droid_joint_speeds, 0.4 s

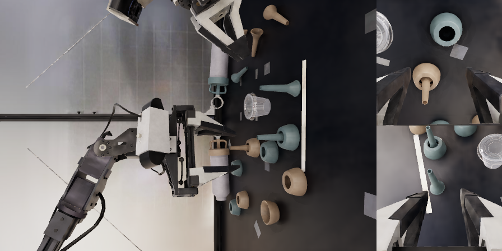R joints -5 -4 61 3 -23 8, 35 -90 80, 7 82 -57, 97 -19 -16, 31. L joints 16 20 7 0 63 85, 118 57 64, -1 1 -100, -35 93 1, 54. Camera -311 7 198, 99 2 -14, -14 0 -99

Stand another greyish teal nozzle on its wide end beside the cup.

[-0.11, -0.26, -0.10, 0.27, 0.85, 0.12, 0.45, -0.11, 0.04, 0.12, 0.01, -0.15, 0.04, 0.08]
